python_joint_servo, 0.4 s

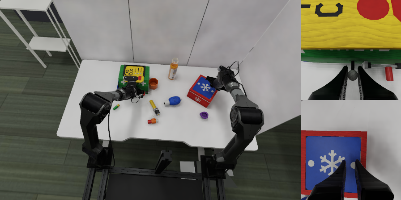R joints 2 109 -81 -11 48 39, 443 -323 133, 36 -12 -93, -49 -87 -8, 14. L joints -26 108 -57 54 21 -76, 406 178 61, 54 3 -84, 6 -100 0, 16. Camera -136 40 961, 48 2 -88, 8 -100 2
right.servo_j([0.031, 1.900, -1.409, -0.199, 0.840, 0.684])
right.gripper.move(0.014)
left.servo_j([-0.451, 1.879, -0.998, 0.938, 0.363, -1.320])
left.gripper.move(0.016)

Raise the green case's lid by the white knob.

left.servo_j([-0.533, 1.866, -0.968, 0.964, 0.429, -1.463])
left.gripper.move(0.012)
